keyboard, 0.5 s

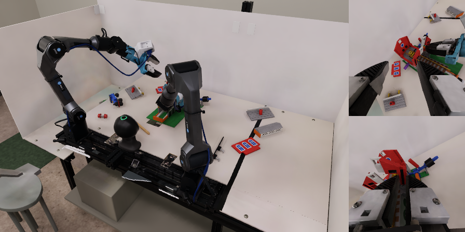R 48 598 1050, 34 32 88, 76 45 -46, 16. L -83 489 1112, 73 59 35, 16 35 -92, 69. Camera 840, 0 57 82, 100 0 0

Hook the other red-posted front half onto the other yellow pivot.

R> a7 r3 w3 k8 l13 x16
